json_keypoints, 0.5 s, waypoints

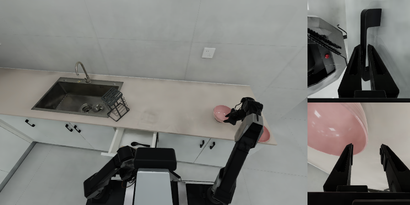R 437 -481 101, 34 23 -91, -86 47 -20, 34. L 160 204 -124, 49 21 -85, 87 -8 48, 8. Camera -97 -12 903, 64 4 -76, 4 -100 -2
{"right": {"points": [396.3, -508.8, 210.0, 460.3, -493.5, 106.0, 413.4, -468.1, 95.1]}, "left": {"points": [101.0, 179.1, -22.8, 171.8, 202.9, -117.7, 147.4, 205.0, -131.2]}}

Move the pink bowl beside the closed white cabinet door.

{"right": {"points": [409.6, -498.4, 173.8, 473.6, -483.9, 69.5, 425.3, -457.5, 58.7]}, "left": {"points": [101.0, 179.1, -22.8, 168.4, 203.2, -119.6, 150.9, 204.7, -129.3]}}
